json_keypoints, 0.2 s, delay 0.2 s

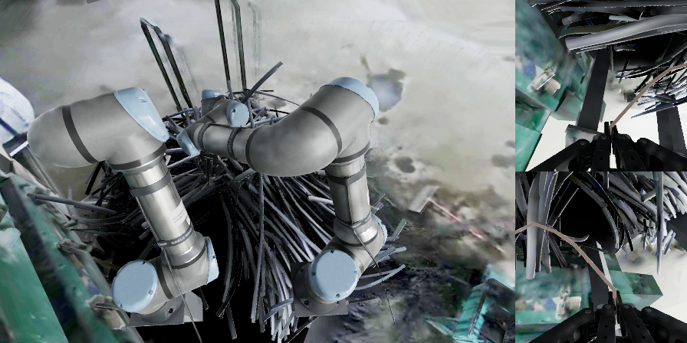R 367 98 282, -61 12 -78, -42 -88 19, 5. L 395 291 268, -74 -16 -65, 35 -92 -17, 5. Camera -129 -45 1164, 52 -3 -86, -5 -100 1
{"right": {"points": [440.2, 83.4, 375.9, 371.8, 109.1, 279.9, 361.4, 87.3, 284.6]}, "left": {"points": [484.7, 310.2, 345.3, 399.7, 279.3, 265.5, 391.1, 302.1, 269.7]}}

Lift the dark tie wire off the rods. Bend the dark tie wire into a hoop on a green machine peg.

{"right": {"points": [437.5, 98.2, 376.9, 372.4, 125.6, 279.4, 360.7, 109.9, 284.9]}, "left": {"points": [479.8, 308.1, 349.5, 400.9, 270.9, 266.5, 390.5, 287.7, 271.3]}}
